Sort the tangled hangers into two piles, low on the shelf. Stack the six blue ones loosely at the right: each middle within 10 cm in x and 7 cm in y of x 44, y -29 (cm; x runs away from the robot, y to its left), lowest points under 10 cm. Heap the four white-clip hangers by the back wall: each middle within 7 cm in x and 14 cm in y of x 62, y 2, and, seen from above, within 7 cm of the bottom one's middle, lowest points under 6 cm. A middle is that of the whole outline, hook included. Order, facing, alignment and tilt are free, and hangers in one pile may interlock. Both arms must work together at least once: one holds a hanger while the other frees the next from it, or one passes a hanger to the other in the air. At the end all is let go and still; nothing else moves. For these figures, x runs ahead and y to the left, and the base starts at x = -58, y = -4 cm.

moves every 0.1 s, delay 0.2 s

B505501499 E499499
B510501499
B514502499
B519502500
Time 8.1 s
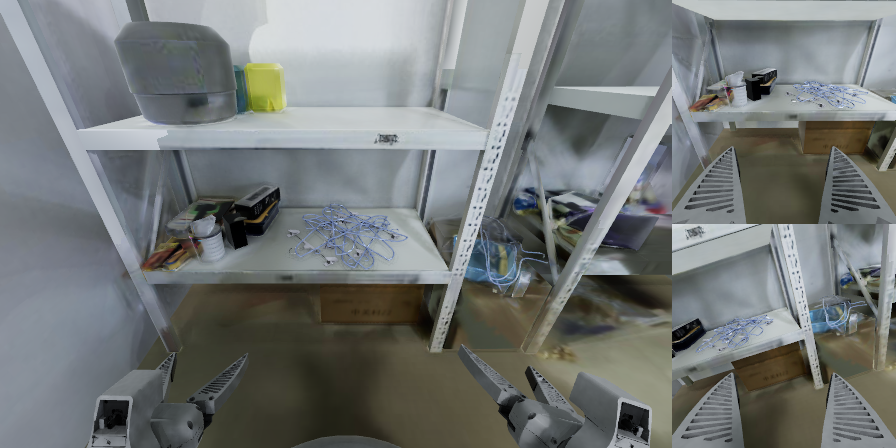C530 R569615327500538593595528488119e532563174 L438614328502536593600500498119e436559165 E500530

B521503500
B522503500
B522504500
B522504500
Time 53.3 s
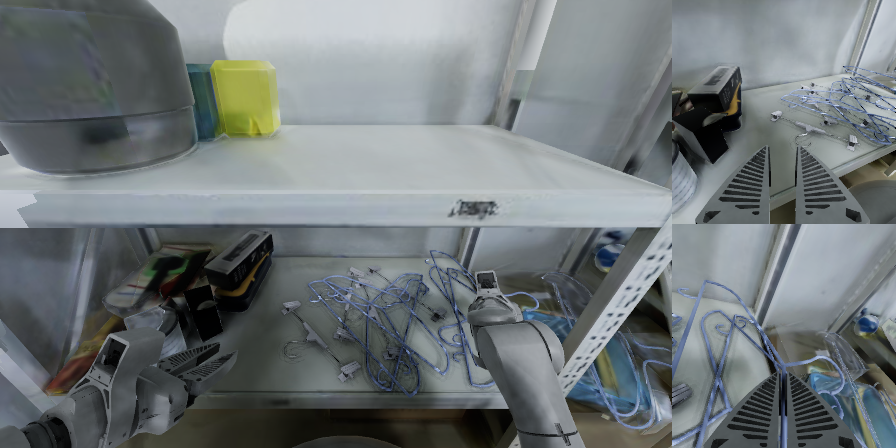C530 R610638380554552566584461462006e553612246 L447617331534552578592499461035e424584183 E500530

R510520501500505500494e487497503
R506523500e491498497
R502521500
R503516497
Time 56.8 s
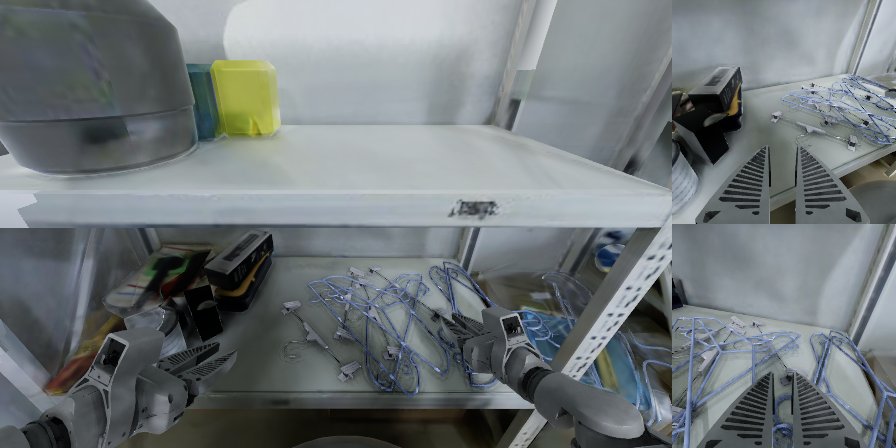C530 R567638365474545585595496531023e578605209 L447617332534552578592500461035e423582182 E500530

R491500497497494501500
R498500500
hold
hold
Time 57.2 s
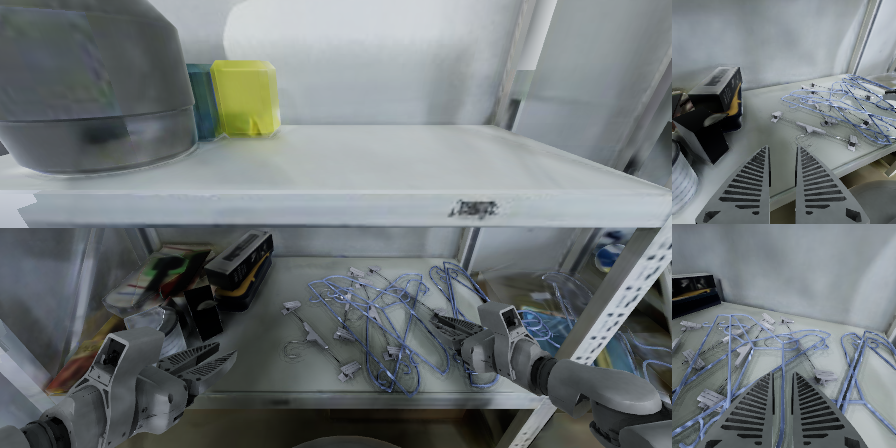C530 R562637364464548580591500541023e584604212 L447617332534552578592500461035e423582182 E500530

hold
hold
hold
hold
hold
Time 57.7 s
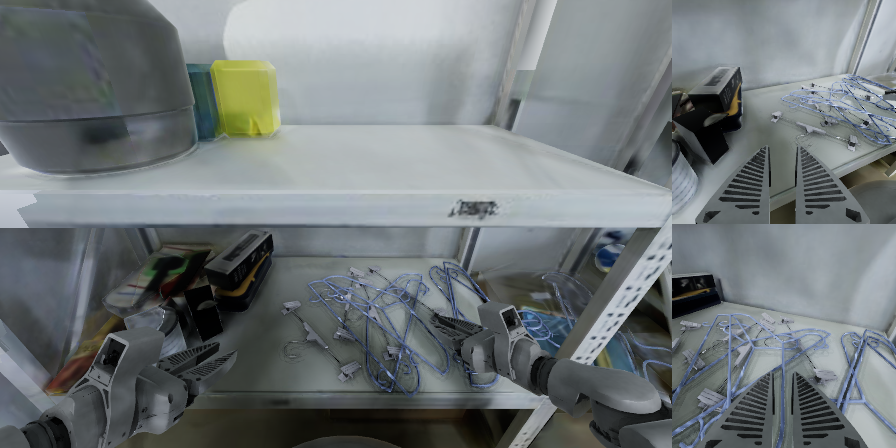C530 R562638364464548580591500541023e584605213 L447617332534552578592500461035e423582182 E500530

hold
R499510502
R498519504
R499522506
R500520506500501500500
R500515505
R500509505
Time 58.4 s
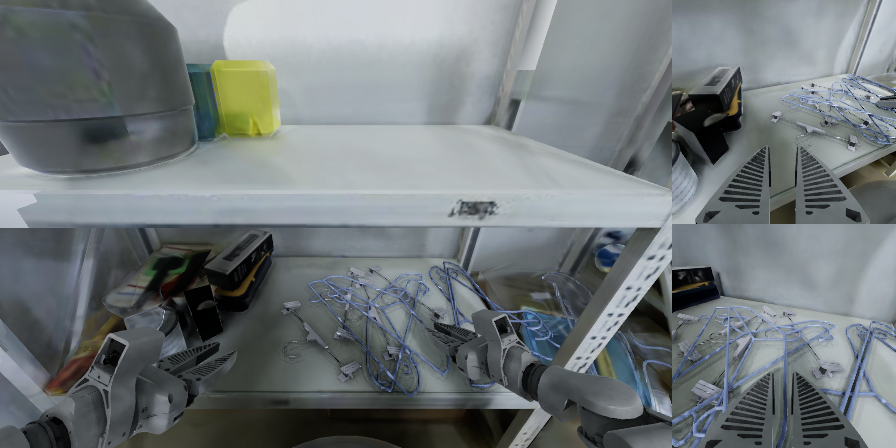C530 R560646365463549579591502541023e583605213 L447617332534552578592500461035e423582182 E500530

R501504503501500499476
R501500502501500499476
R501499501501500499492
R500499501501500499495
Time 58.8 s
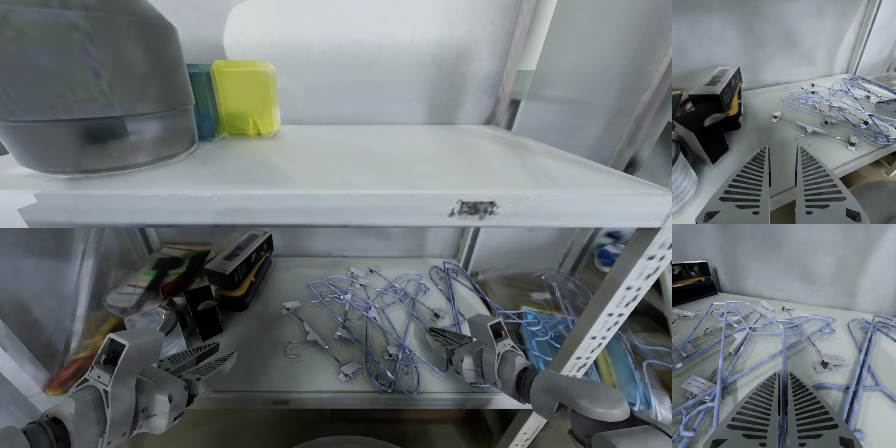C530 R560649366464549579591502541005e582606214 L447617332534552578592500461035e423582182 E500530

R500499501501500500495
R501499501500500500495
R501491501
R500482500
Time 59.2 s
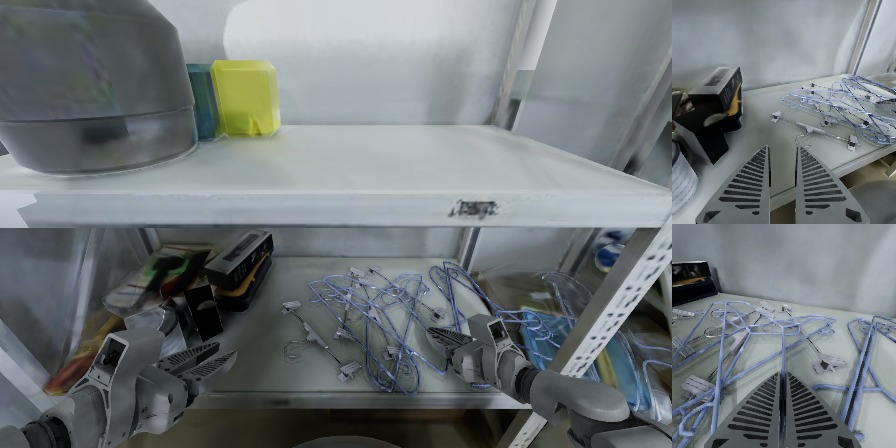C530 R560649366464549579591501541005e583606214 L447617332534552578592500461035e423582182 E500530

R498475501
R498473501
R499482501
R498491501
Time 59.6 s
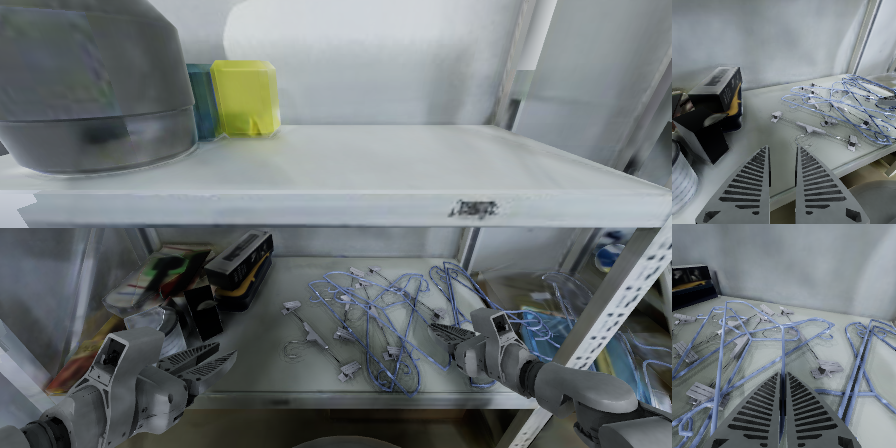C530 R561643366464550579591502541005e583606215 L447617332534552578592500461035e423582182 E500530

R498495501
R498495501
R498495501
R499496501
R499496501
R498496501
R498496501
R499496500
R499496500
R498496501
R498496501
R506496498501504500495
R514496496501509500495
R530497490501518499495
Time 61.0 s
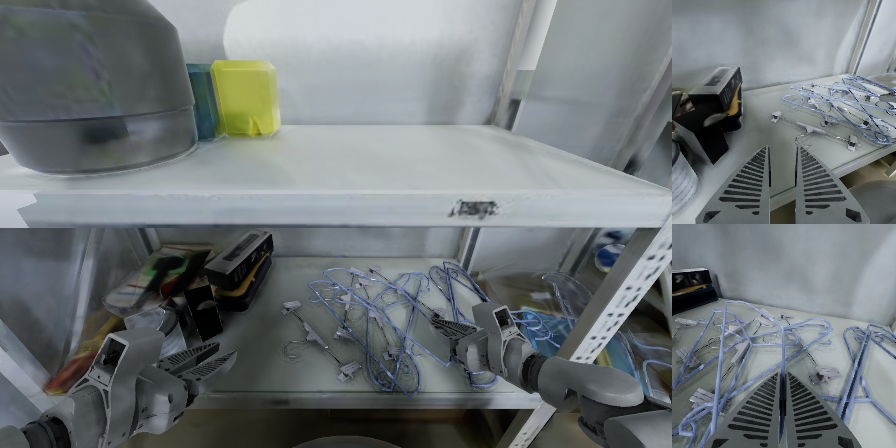C530 R562641366465549580592501539005e581606214 L447617332534552578592500461035e423582182 E500530

R543498486500525499495
R550499482500530500495
R551499481500532500495
R552498480500532500495
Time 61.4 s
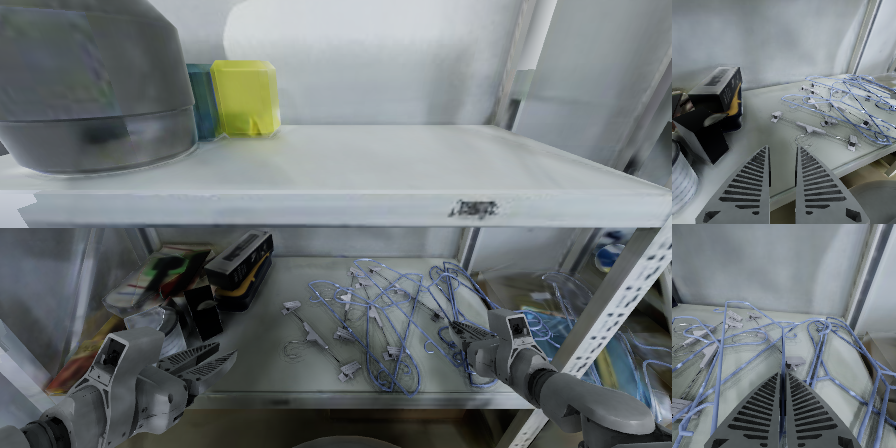C530 R578640362493549587600500508005e568605207 L447617332534552578592500461035e423582182 E500530

R551497481500531500495
R541499485500525500495
R530500490501519500495
R518507496501510500495
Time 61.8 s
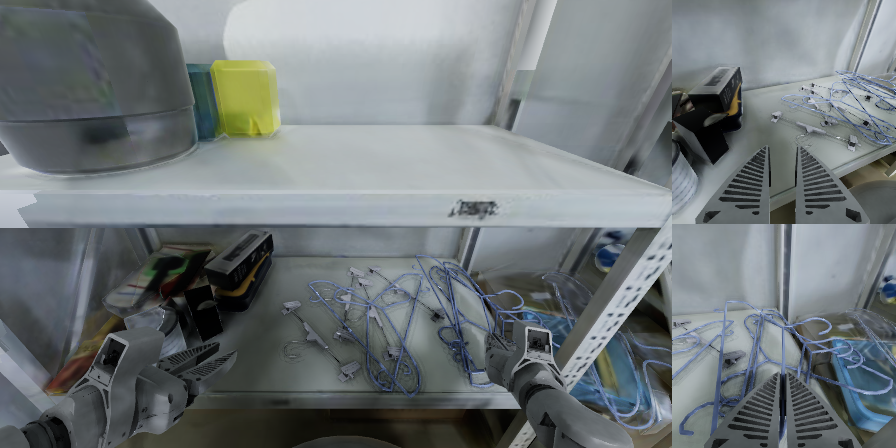C530 R597641355529550582594499467005e550604205 L447617332534552578592500461035e423582182 E500530

R508515499501504500495e501500498
R505514499e508500496
R502512499
R500506499500501500522
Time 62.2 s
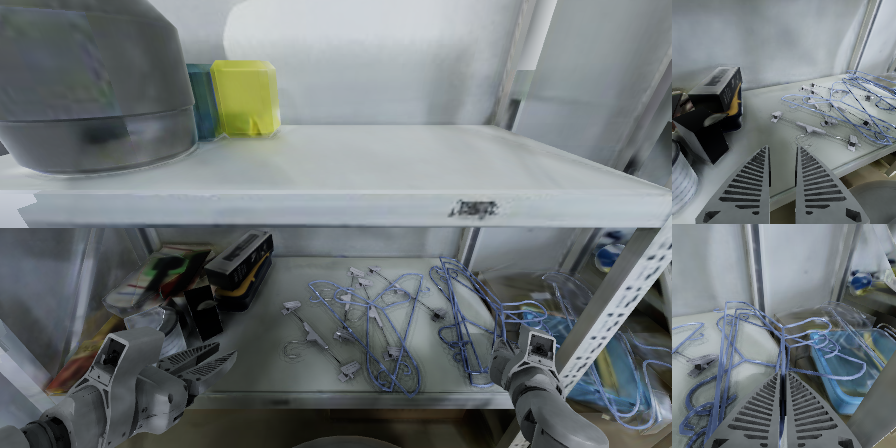C530 R602645354537549579591499458005e545603207 L447617332534552578592500461035e423582182 E500530

R500502499500501500521
R501500500500500500517e506500498
Re506501498
hold
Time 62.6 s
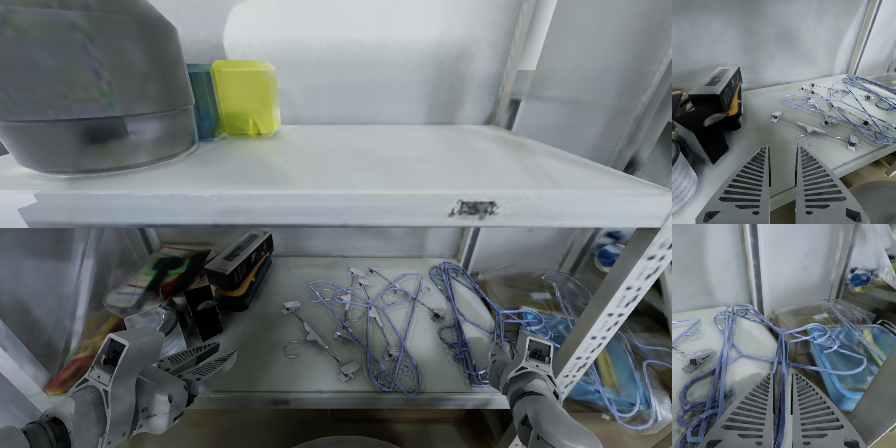C530 R602647354537549579591500458023e546603206 L447617332534552578592500461035e423582182 E500530

R502499499
R502499499
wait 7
R498489498
R495479497
R486478500501496500500
